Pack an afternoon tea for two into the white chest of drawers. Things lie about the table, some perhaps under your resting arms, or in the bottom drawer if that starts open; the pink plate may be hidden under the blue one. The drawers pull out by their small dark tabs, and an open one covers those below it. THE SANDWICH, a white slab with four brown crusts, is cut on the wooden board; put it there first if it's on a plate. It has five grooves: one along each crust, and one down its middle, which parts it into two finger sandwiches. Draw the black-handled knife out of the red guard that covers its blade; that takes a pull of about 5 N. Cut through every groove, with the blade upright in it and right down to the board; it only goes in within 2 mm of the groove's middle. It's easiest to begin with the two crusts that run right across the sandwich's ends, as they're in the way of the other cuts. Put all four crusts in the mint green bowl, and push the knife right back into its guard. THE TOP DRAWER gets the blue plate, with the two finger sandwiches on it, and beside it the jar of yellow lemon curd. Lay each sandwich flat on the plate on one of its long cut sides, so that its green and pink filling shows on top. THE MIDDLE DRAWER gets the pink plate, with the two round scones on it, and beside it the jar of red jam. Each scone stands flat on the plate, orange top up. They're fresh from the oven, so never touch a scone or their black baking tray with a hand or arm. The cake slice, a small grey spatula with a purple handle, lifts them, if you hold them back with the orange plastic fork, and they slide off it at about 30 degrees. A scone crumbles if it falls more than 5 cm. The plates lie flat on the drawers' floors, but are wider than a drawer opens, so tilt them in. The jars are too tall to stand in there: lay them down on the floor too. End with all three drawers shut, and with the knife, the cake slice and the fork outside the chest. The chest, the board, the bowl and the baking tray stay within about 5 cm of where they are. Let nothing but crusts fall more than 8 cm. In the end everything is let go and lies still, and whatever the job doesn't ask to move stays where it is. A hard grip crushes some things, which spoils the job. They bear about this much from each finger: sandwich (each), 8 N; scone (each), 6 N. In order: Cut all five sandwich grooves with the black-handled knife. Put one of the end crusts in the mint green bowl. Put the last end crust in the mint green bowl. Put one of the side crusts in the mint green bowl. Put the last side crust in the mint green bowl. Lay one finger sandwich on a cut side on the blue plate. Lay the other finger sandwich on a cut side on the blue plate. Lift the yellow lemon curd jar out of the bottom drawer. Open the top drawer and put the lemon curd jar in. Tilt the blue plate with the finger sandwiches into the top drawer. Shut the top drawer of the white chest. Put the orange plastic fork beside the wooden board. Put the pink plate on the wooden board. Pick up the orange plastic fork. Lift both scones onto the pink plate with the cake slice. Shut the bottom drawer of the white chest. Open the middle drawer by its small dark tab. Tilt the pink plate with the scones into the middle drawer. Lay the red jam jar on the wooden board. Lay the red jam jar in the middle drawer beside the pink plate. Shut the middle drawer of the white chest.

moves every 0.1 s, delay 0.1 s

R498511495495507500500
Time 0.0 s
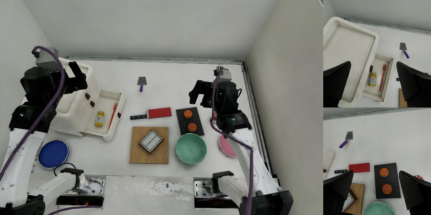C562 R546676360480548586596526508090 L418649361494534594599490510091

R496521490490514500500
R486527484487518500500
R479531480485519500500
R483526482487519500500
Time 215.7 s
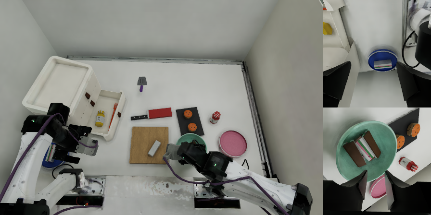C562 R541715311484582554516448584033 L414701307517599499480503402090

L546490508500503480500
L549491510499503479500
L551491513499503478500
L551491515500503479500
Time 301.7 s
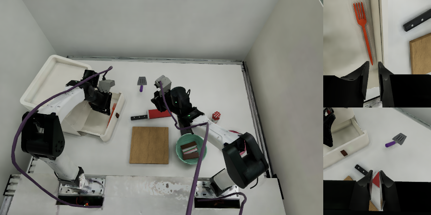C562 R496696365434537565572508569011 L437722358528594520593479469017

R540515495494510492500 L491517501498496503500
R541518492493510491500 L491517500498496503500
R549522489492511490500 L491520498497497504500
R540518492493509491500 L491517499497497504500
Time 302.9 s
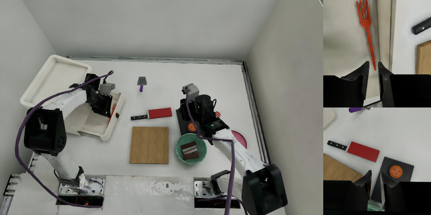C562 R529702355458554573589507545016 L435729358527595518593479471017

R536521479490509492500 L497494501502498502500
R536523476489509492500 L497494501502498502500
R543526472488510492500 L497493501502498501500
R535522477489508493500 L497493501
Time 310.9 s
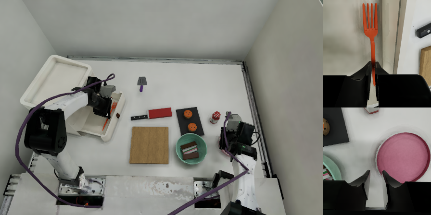C562 R579724322500582557600501498021 L435731358525594521594481472006

L502462489
L503459488
L507456490500498500494
L510453492502497500494
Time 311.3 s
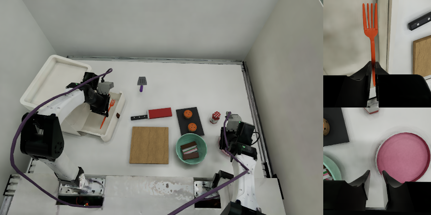C562 R579724322500582557600501498021 L435723356525595520594481473006

L520464485502494500494
L528476476502492499494
L527487473501491499494
L526501468500491499494
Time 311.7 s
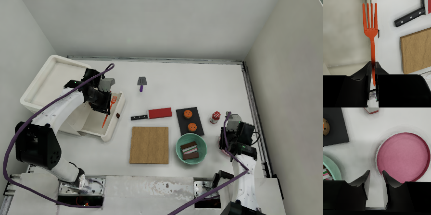C562 R579724322500582557600501498021 L442712352525594524595482475006

L523511469500490499494
L524516469501490499494
L524519471503490498494
L522520475505490497494
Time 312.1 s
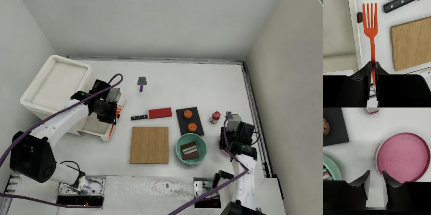C562 R579724322500582557600501498021 L449715340523595523596481481006

L520522478505489497494
L514516488505491497494
L510514492504493498494
L506513495503495498494
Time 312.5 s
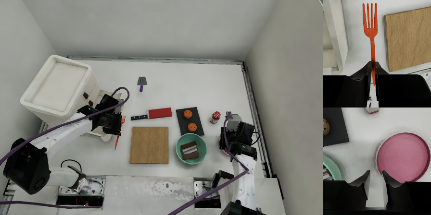C562 R579724322500582557600501498021 L454722331523594525597480486006

L504514491502496500494
L504514490501498500494
L504511492
L503508495501498500494
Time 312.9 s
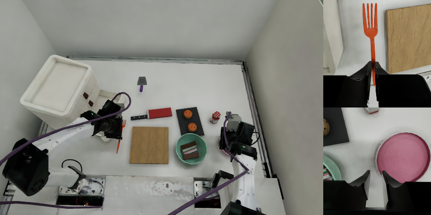C562 R579724322500582557600501498021 L455726327522595524597481489006

L502507496
L502506496
L501508495
L501508494501499500494
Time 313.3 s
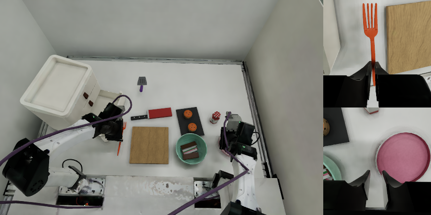C562 R579724322500582557600501498021 L455728325521595524598481490006

L502505496
L502503499
L501502500
hold
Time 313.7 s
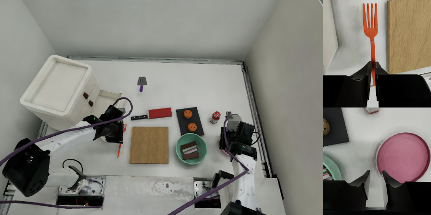C562 R579724322500582557600501498021 L456730324521595523598481490006

hold
hold
hold
hold
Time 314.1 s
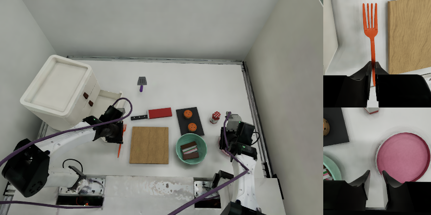C562 R579724322500582557600501498021 L456730324521595524598481491006

hold
hold
hold
hold
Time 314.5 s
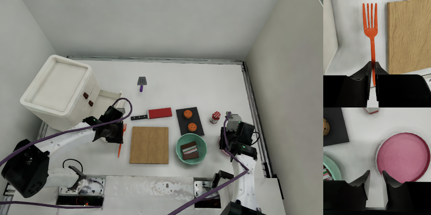C562 R579724322500582557600501498021 L456730324521594525598481491006

L503510502
L505520504501500499494
L504528501
L502531497
L500527494498500501494
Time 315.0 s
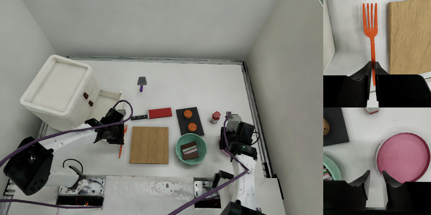C562 R579724322500582557600501498021 L456735323521594526598481490006

L498522494497500502494
L500512498499500501494
L501503501501500500494
L501499502501500499520
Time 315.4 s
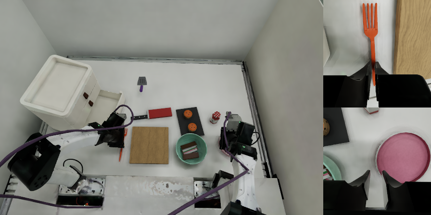C562 R579724322500582557600501498021 L456741322521595524598481490006

L500499501500500500520
L500499501500500500518
hold
hold
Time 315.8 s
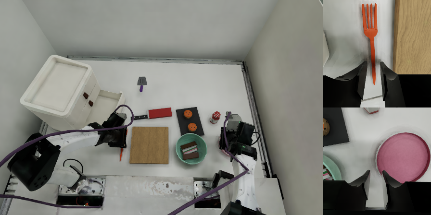C562 R579724322500582557600501498021 L456741322521595525598481490025

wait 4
L494486493497500502500
L488471484494500504500
L492459491497500502500
L500452501502500499500
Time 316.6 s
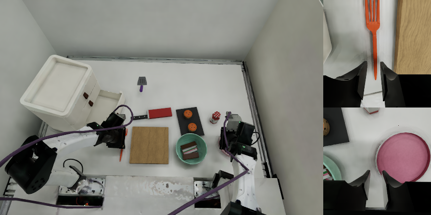C562 R579724322500582557600501498021 L455737320520595523598482490025

L501468503
L499485499
L497497496497500502500
L497499497
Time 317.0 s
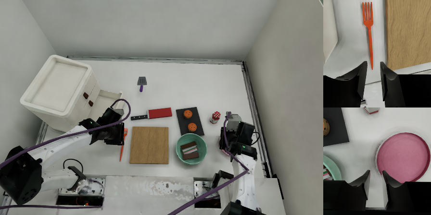C562 R579724322500582557600501498021 L455727321522594526598480490025

L499498500
L500498501
L501497502
L502498502
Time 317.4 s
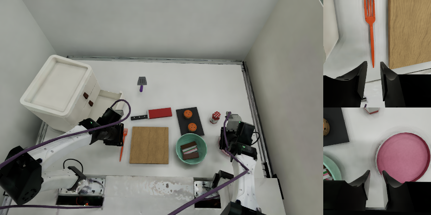C562 R579724322500582557600501498021 L455727320521595525598481490025

hold
hold
hold
hold
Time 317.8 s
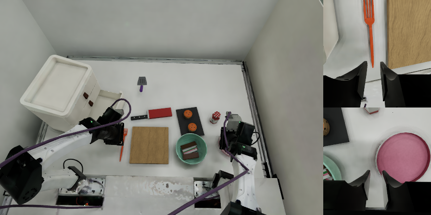C562 R579724322500582557600501498021 L455727320520595524598481490025

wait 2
R501506509503500500500
R503512517506500499500
R503512516506500499500
R501518510503500500500
R500518503500501500500
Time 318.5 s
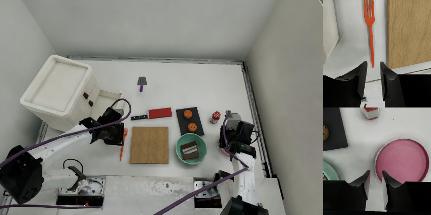C562 R579725325501580559600500499021 L455727320520595524598481490025

R499519503
R499521501
R499520502
R500519503
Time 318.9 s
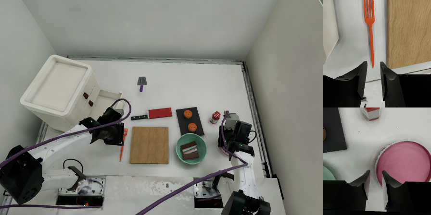C562 R579728327500580559600500500021 L455727320520595524598481490025

R500515502
R500514500
R499514497499501501500
R498516495
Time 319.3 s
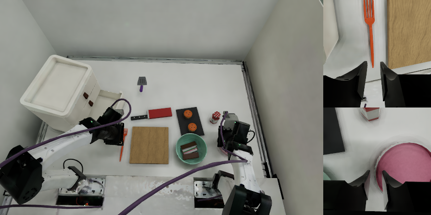C562 R579731328500580560600500500021 L455727320520595524598481490025

R497518493496501502500
R497516493497501502500
R497513494497501502500
R498510495
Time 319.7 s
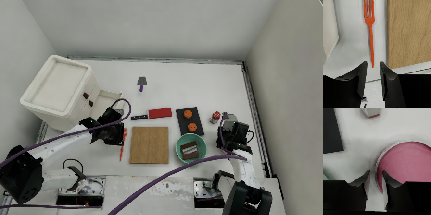C562 R579733327500581558600500500021 L455727320520595524598481490025

R498509495
R498509495
R498509495
R498508496
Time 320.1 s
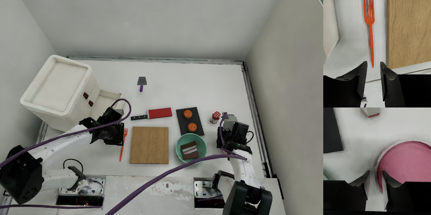C562 R579734327500582558600501500021 L455727320520595524598481490025

R499505497
hold
hold
hold
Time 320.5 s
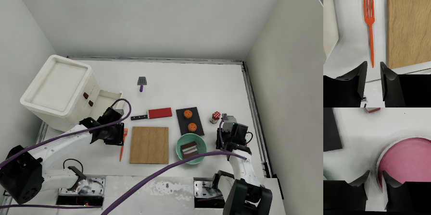C562 R578736326499582557600501499021 L455727320520595524598481490025

hold
R500500500500500500478
R500500499500500500478
R500500500500500500486
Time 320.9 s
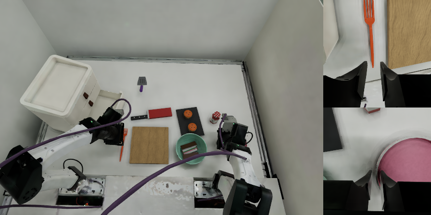C562 R578736326499582557600501499014 L455727320520595524598481490025

hold
hold
hold
R497486490496501501497
R495471481492501502497
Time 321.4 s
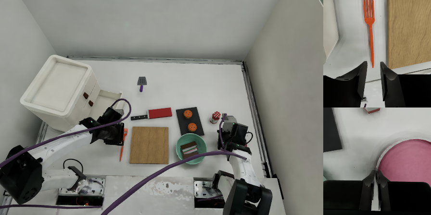C562 R579736326500582557600501499004 L455727320520595524598481490025

R489451486494499501497
R485434499498497500497
R475437505502489499497
R467447503502482499497
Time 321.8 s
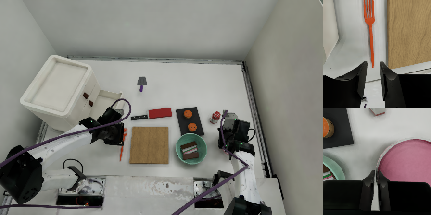C562 R576725324498583555600502500004 L455727320520595524598481490025

R464465495501478499497
R464473492501475499497
R466476492502473499497
R465475492503471499497
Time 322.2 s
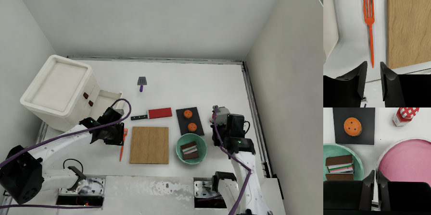C562 R564714325487583555598501522004 L455727320520595524598481490025

R464474494503471500497
R462475495503470500497
R462478495503471501497
R461481495502471501497
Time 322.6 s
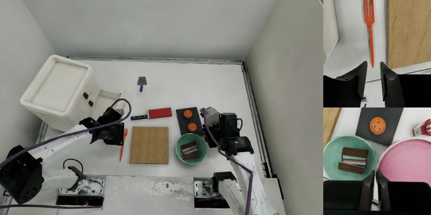C562 R554710322473583550588501547004 L455727320520595524598481490025

R460483496502471501497
R459482496503470501497
R458481498504470502497
R457481498505470502497
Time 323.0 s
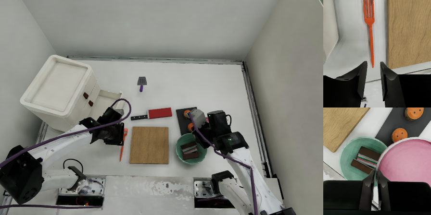C562 R544708320463583541575501566004 L455727320520595524598481490025

R456483499505470503497
R455484499505470503497
R455486501505470504497
R453485503506470505497
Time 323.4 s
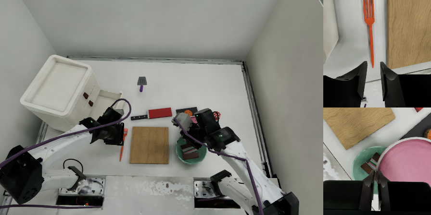C562 R532708317453584526551502586004 L455727320520595524598481490025

R451487503507469506497
R450488503507469506497
R449489502506468507497
R450490502506469507497
